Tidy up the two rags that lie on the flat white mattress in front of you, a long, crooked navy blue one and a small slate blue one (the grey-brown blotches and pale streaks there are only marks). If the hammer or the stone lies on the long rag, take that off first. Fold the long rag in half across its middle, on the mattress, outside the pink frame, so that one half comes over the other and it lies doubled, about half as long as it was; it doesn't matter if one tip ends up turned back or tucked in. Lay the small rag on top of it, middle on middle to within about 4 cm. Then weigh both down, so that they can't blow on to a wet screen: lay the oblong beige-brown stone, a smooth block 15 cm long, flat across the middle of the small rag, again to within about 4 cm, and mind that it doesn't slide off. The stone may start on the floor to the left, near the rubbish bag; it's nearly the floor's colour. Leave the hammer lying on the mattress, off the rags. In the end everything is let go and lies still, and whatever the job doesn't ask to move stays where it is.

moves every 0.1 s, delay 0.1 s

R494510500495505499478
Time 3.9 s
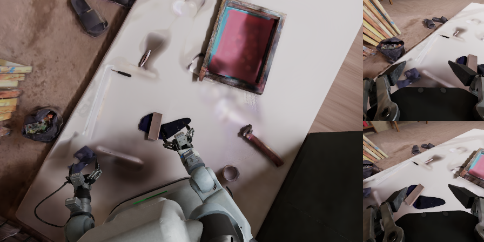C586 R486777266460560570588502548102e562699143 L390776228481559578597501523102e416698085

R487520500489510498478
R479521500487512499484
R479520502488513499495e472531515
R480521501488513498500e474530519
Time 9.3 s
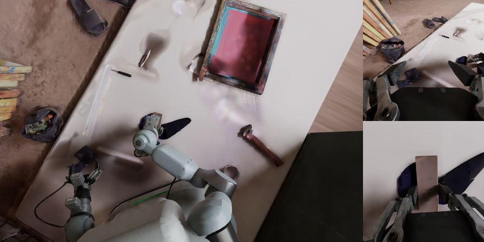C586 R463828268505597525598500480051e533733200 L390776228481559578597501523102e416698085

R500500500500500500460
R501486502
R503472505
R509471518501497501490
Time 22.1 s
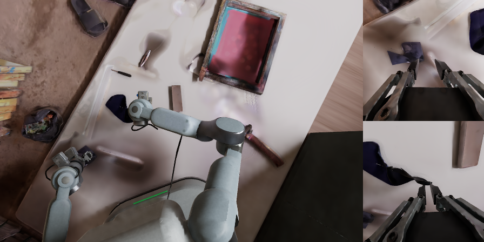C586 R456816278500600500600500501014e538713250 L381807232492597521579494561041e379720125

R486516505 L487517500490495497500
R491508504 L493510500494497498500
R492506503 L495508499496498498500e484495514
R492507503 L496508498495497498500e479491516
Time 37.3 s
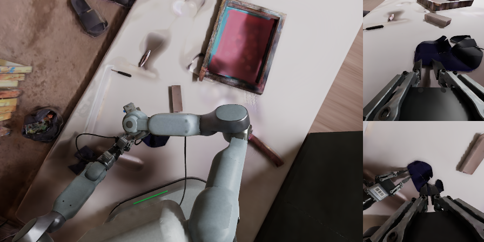C586 R453803265499600500589501545017e541700261 L436829260552555566578501438026e368720158

R494506502500512500513e492499504 L496475497502500498500
R492507503499517500500e489500504 L488476489
R490508505500519500500 L480477483
R491509505500520499500 L484475483
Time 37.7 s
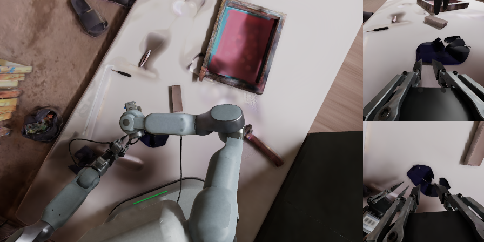C586 R450806266498600500597502525039e537702261 L431823253552556565578500438026e361714152

R491510503499520499500 L494481494502500498500
R490510504500520500500 L500488504502500498500
R491510504500521500500 L504490509503500498500
R491509503499520500500 L502492509503499499500
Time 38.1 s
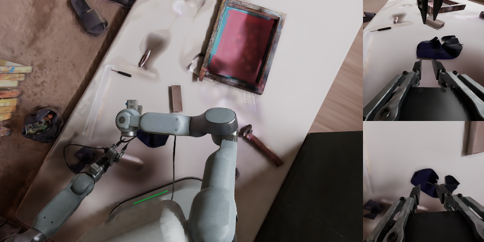C586 R446810268499600500600501496039e533706258 L428819248552555565578500437026e356710147

R491509504499520500500e488506497 L502493509
R491509504500521500500e488505497 L502493508
R491509505500520500500 L501494507
R490510504500520500500 L500496505
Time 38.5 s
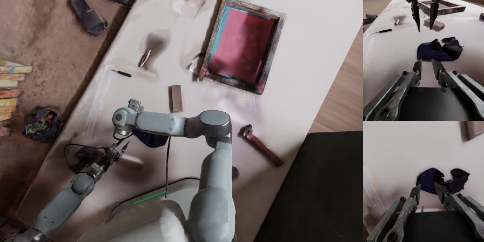C586 R442813270499600500594501467039e528709256 L428818249552554566578500438026e356710147

R494506503500512500500 L500497503
R494505501500510500500 L501499502
R494505503500512500500 L500499501
R493506502499512500500
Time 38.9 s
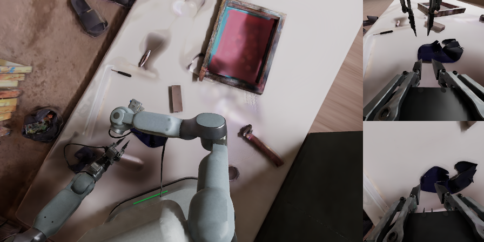C586 R440815271499600501586501449039e525712254 L428817250552553567578500438026e357710148

R497504501500507500500
R497504502500507500500e496498503
R495504502500509500500e494499502
R495504504501510500500
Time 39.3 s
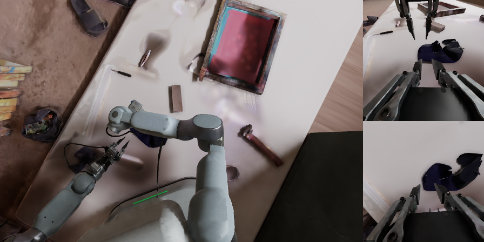C586 R438817271500600500579500438039e522713253 L428817250552553567578501438026e357710148

R495504503500510500500
R497503501499506500500
hold
hold
